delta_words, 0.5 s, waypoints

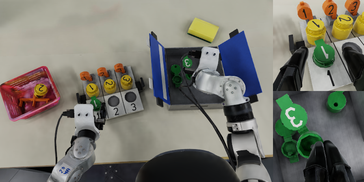R 196 618 335, 10 82 56, 98 3 -22, 5. L -132 623 232, 1 40 92, 100 0 -1, 45. Camera 682, 0 91 41, 100 0 0

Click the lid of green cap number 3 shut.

R left 19 up 29 near 26 tipaway 20 ccw 12 tipright 8 close 5 L right 6 up 6 near 11 tipnear 2 cw 5 tipright 6 close 11
